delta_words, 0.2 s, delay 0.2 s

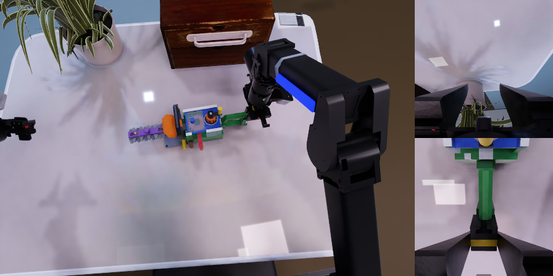R 130 657 297, 0 100 -3, -17 3 99, 34. L -532 578 233, -2 80 60, -100 -5 4, 52. Camera 759, -2 95 30, 100 2 0

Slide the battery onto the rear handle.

R left 3 down 4 tipaway 0 close 12 L right 0 close 1
